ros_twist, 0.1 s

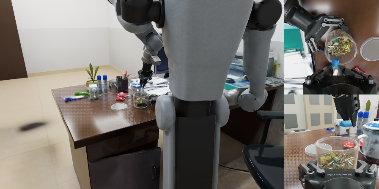R 418 163 24, 34 91 -24, 94 -35 0, 90. L 437 143 120, 35 14 -93, -35 94 1, 15. Camera -690 288 498, 93 -12 -36, -13 -99 0

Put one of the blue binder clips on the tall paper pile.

right_twist: {linear: {x: 0.000, y: 0.000, z: 0.000}, angular: {x: 0.00, y: 0.00, z: 0.00}}
right_gripper: {position: 0.049}
left_twist: {linear: {x: 0.181, y: -0.105, z: 0.110}, angular: {x: 0.04, y: -0.12, z: -0.01}}
left_gripper: {position: 0.000}
